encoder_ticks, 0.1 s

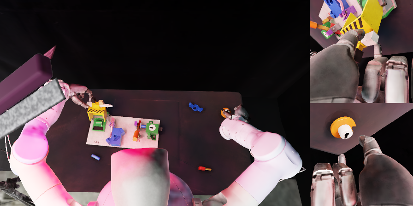R joints 122 -46 -80 88 -6 -47 -18, 504 -465 79, 41 10 -91, -21 98 1, 49, tips -56 -60 201, -53 -120 202, -28 -74 101, -8 -76 93, 11 -84 84. L joints 104 -40 -39 47 -72 24 30, 553 304 149, -33 -25 -91, 95 -7 -32, 31, tips -49 75 195, -47 115 195, -28 79 96, -7 80 91, 12 87 82. Camera 74 -35 1201, 41 -1 -91, -3 -100 0
3441,1520,1135,3048,1979,1515,1838,49,-56,-60,201,-53,-120,202,-28,-74,101,-8,-76,93,11,-84,84,3237,1597,1604,2586,1232,2321,2394,31,-49,75,195,-47,115,195,-28,79,96,-7,80,91,12,87,82

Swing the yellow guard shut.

3441,1520,1135,3048,1979,1515,1838,49,-56,-60,201,-53,-120,202,-28,-74,101,-8,-76,93,11,-84,84,3249,1555,1610,2646,1237,2285,2369,33,-49,75,195,-47,115,195,-28,79,96,-7,80,91,12,87,82
